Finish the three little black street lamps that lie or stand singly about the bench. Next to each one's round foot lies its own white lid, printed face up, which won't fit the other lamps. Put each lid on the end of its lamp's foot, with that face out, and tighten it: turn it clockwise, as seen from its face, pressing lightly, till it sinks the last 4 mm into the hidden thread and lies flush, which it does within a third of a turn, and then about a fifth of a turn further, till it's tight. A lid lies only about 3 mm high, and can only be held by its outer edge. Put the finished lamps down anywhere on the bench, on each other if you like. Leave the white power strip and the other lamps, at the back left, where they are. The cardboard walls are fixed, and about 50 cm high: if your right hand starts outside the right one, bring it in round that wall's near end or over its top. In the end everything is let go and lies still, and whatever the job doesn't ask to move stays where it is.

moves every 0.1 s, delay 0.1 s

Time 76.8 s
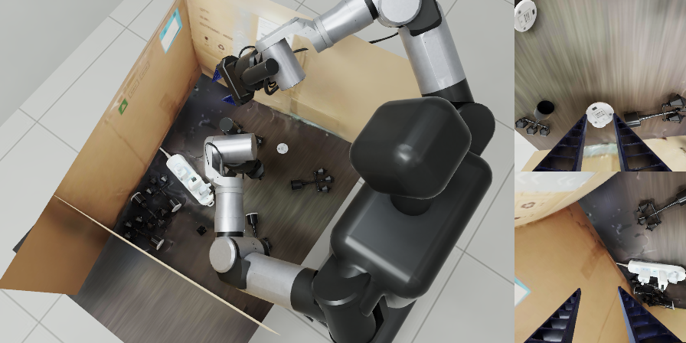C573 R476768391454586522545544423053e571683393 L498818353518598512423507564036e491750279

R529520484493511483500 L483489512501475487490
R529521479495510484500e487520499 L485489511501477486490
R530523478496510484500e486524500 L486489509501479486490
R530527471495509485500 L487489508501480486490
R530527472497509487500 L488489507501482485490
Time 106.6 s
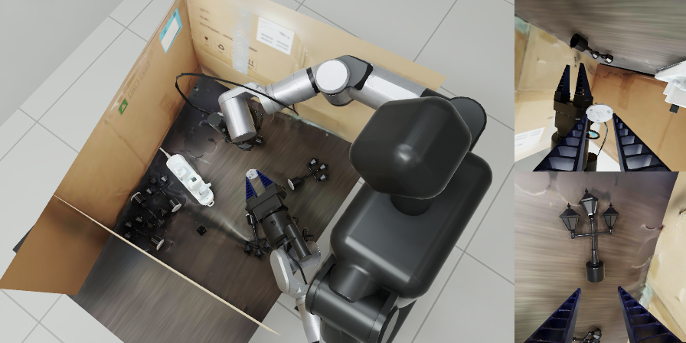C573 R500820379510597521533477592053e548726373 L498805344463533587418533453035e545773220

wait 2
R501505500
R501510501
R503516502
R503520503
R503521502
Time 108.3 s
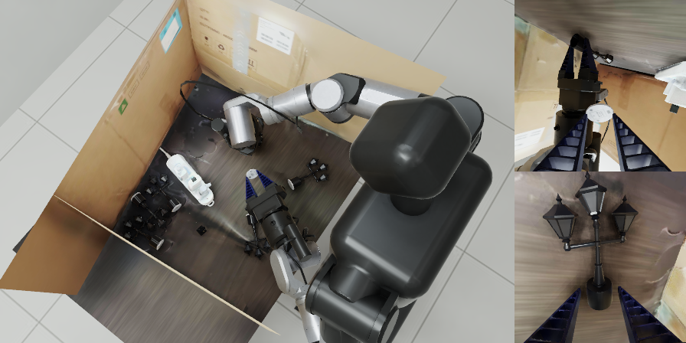C573 R501834381510597521533477592053e547735366 L498805344463533587418533453035e545773220

R500500500500500500460
R500500500500500500461
R500500500500500500470
R500500500500500500470
R500500500500500500470
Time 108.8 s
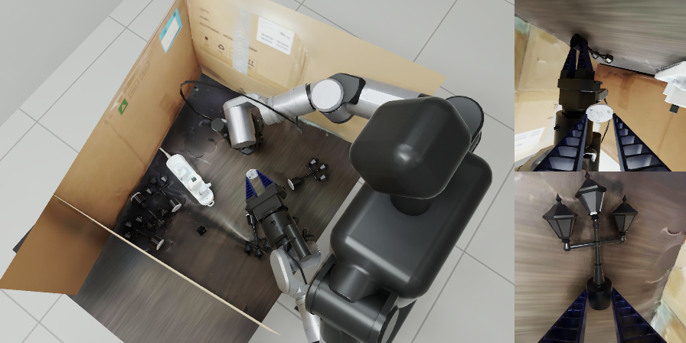C573 R501834381510597521533477592032e547734367 L498805344463533587418533453035e546772219

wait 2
R500497499 L502496498503501501490
R500494499 L504492496506501502490
R500485498500502500490 L508488491510502503490
R500479496501504500490 L511482488514503505490
R500472490501506501490 L512481485516503506490
R501468485501509502490 L513480485517503506490
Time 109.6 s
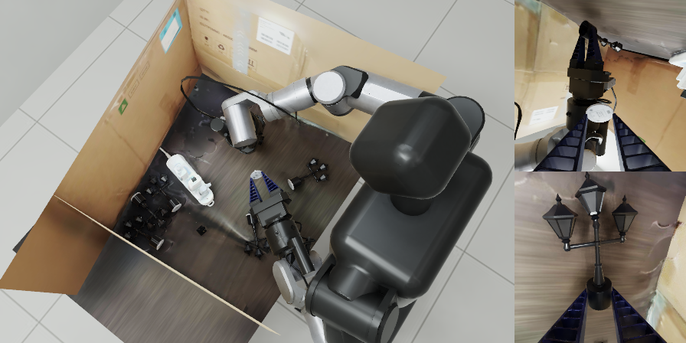C573 R502828379511597521537476590032e547730370 L502797340466513593414535464035e551770217

R501463482502512502490 L512481486516503505490
R501461477502515502490 L511480488516502505490
R501459475503517503490 L510481490515502505490
R502458475503517503490e500483505 L509484491513502505490e496503503
R503458473503518504490e499484503 L507485494511501504490e493503503
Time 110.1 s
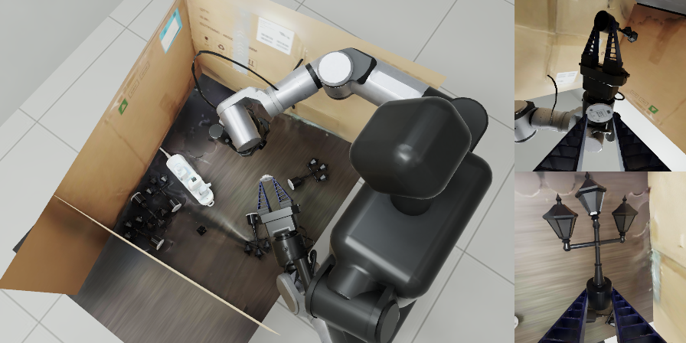C573 R504809368514596522562474574032e547719375 L508785334471481594409534478035e557770218

R503460472504519505490 L508486496510501503490
R503460473505518505490 L507486498509501503490
R503460473505518505490 L505488499508501503490
R504460474505519506490 L504488500507501503490
R505460474505518507490 L503490501506501502490
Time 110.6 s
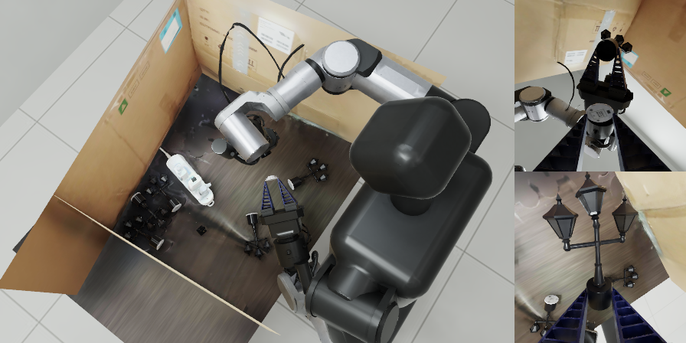C573 R507789354515596525587475543032e546709374 L511778332474463589406531485035e555772221

R505463478505516507490e499465492 L502491503505501501490e489504503
R505466481505514507490e500462490 L501493505504500501490e488503502
R503475491506509506490 L502495506
R503484494504505504490 L501497505
R502492498501503502490 L500498502
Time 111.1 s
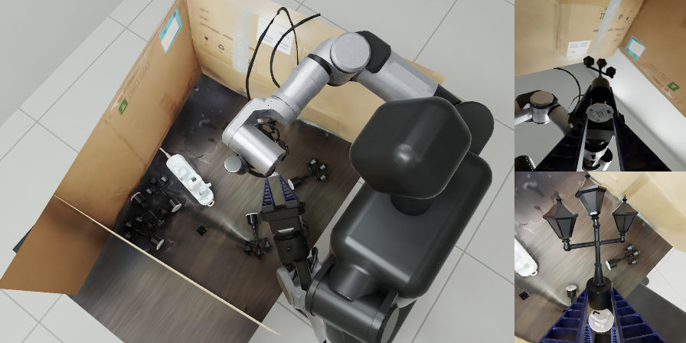C573 R509774345511595530597483518032e546696371 L512774333475457587405530488035e552773223

R500496500 L500498501
Re501494499
Re500495498
R499498501
hold
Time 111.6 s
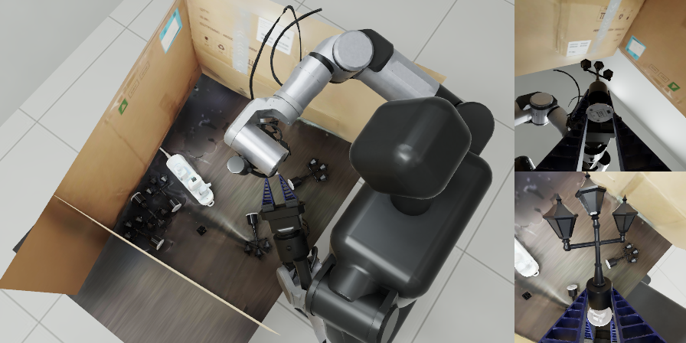C573 R510773344511595530597484516032e546694371 L512774334475457587405530488035e552773223

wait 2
L500499502
L500498505502500500490
L499497508503499501490
L499497509503498501490
L499497509
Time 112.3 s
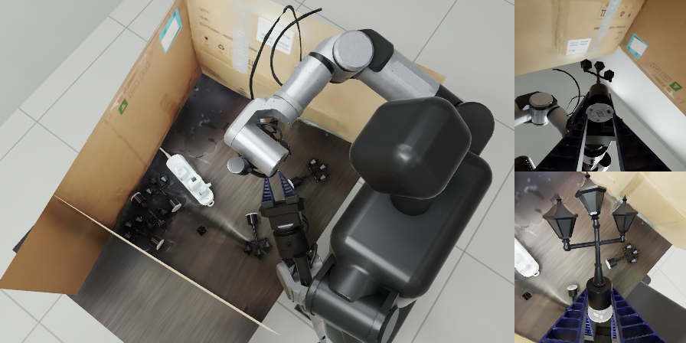C573 R510772344511595530597484516032e546694371 L512773336475454585405530488035e551774225

L499498509e489503504
L499499507e487502502
L501499506
L500500505499498508490
L500500504497495515490
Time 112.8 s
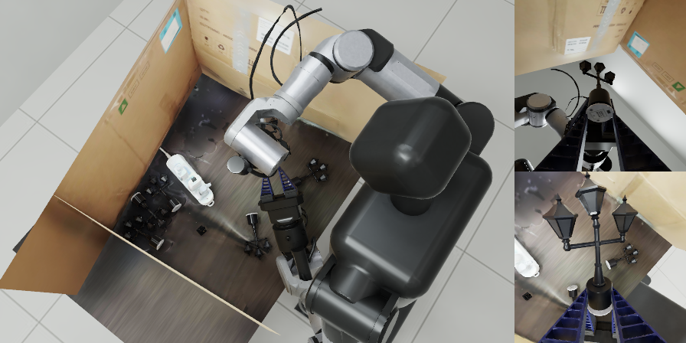C573 R510772345511595530597484516032e546694371 L511772339475453584405527487035e548776228

L499500504494491526490
R500501498 L499500504492489534490e483501500
R500501497 L498500503491488537490e480500496
R501501496 L499501501491488537490
R501501496 L499501501491488537490
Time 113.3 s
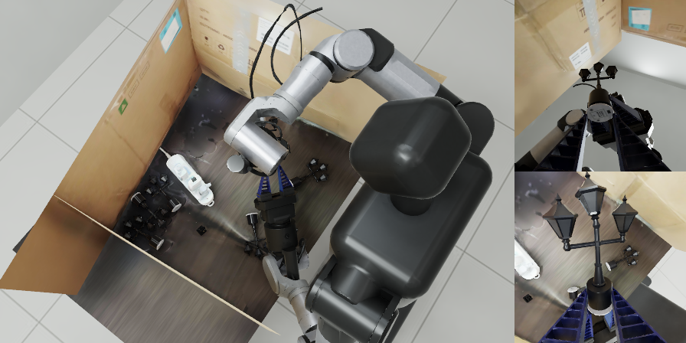C573 R510772346511594531597484515032e546694371 L511771341486452587410470469035e543776228

R501501496 L499500501491488537490
R500501496 L498500501491488537490
R500502495 L498500500491487537490
R501502495 L499500500492489531490
R501501496 L499500499494491525490e496495489
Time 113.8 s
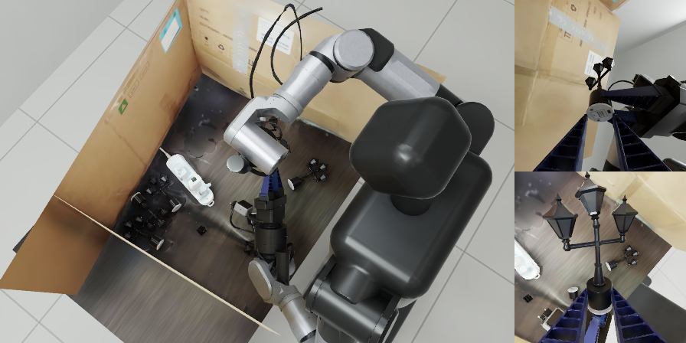C573 R509772345511595531598484515032e546694371 L511772341497461592459417463035e541775224

R501501497 L499500500497495513490e495497493
R501501498
R501501498
R501501498
R501501498
R501501498
R501501498
R501501498
R501501498
R501501498
R501501498
R501501498
R501501498
R501501498 L499500500498498509490
R501501498 L499500500496495517490
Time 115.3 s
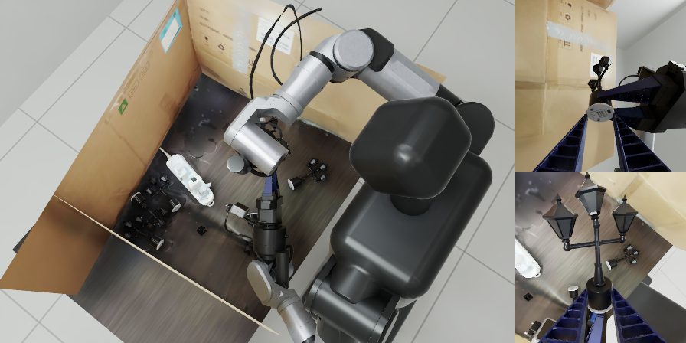C573 R509772345510595530598484516032e546694371 L511772341498464593478409465035e540773221

R501501498 L499500499494492524490
L500500499493490528490
L499499499494491525490
L499499499496493520490
L499499499498497511490
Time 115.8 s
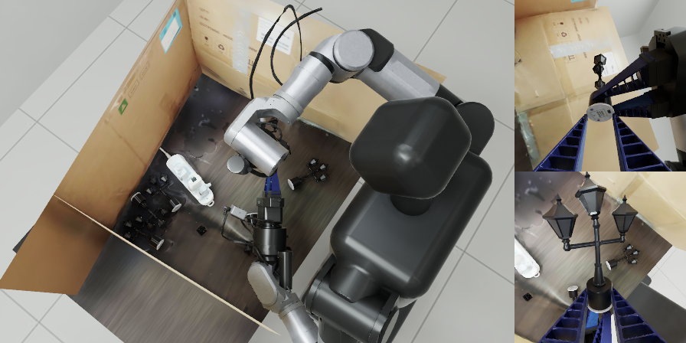C573 R510772345511595530597484516032e546694371 L511772341498473596524406475035e542772218

hold
hold
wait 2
L499499500498497508490
L499499500496494517490
L499499500495492524490
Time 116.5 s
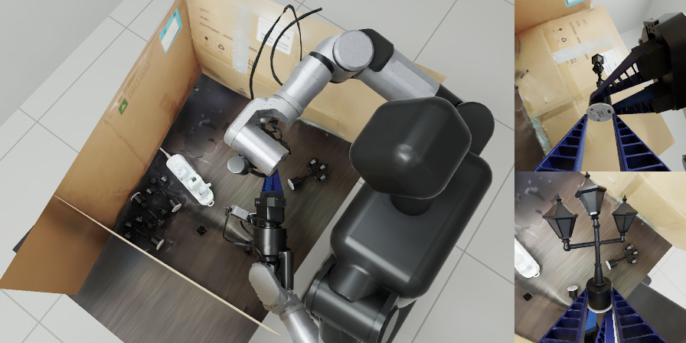C573 R510772345510595530597484516032e546694371 L511772341497477597538410479035e543771217

L500499500494490528490
L500499500495491524490
L500498500496493519490
L500498500498496510490
hold
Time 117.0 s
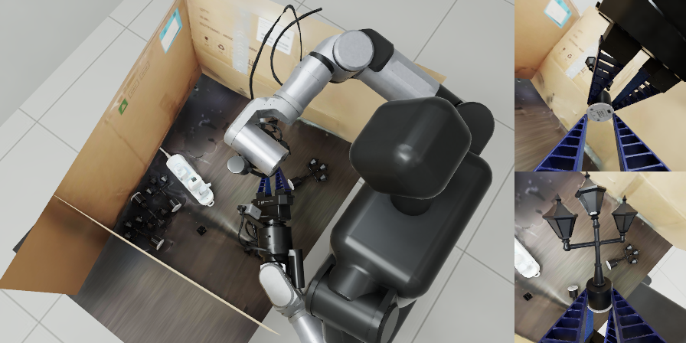C573 R510772345510595530597484516032e546694371 L510772341492483598573432495035e548770215

Le496499498
Le496499498
hold
hold
hold
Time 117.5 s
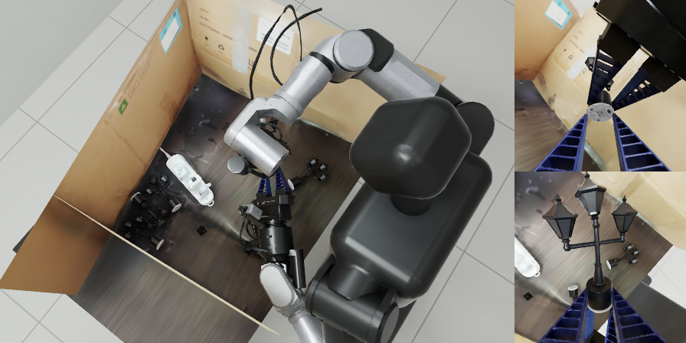C573 R509772344510595530597484516032e546694371 L510772341491484598574433495035e548769214

L500499500498498509490
L500499500496495517490
L500498500495492524490
L500498500494491528490
L500498500495492524490
L501498500496493520490
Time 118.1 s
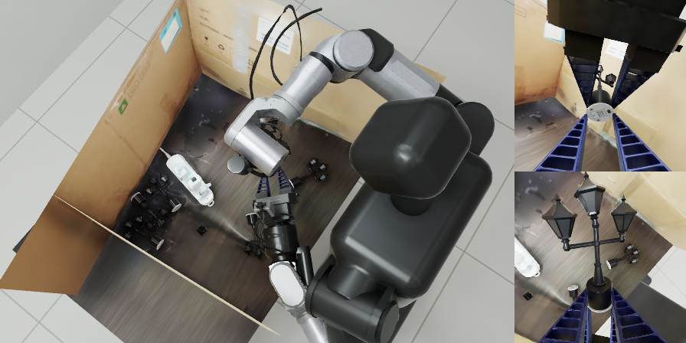C573 R509772344510595530597484516032e546694371 L510772341486488598594466510035e552768214

L501498500498496511490
hold
Le496499498
Le496499498
hold
